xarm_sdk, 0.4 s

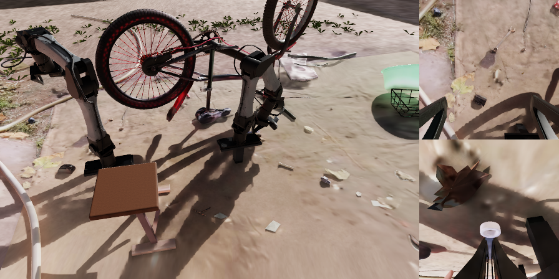R 100 -435 104, 5 37 -93, -98 20 2, 7. L 269 480 435, 48 3 -88, 2 -100 -2, 98. Camera -1000 119 951, 77 -21 -60, -27 -96 0
right.set_servo_cartesian([100.4, -434.6, 104.1, 178.5, 21.7, -102.0])
right.set_gripper_position(64)
left.set_servo_cartesian([268.5, 480.3, 434.7, -178.9, -28.8, 0.8])
left.set_gripper_position(850)

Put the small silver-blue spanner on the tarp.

right.set_servo_cartesian([132.7, -378.2, 116.9, 179.4, 21.3, -90.0])
right.set_gripper_position(0)
left.set_servo_cartesian([268.5, 480.3, 434.8, -178.9, -28.8, 0.8])
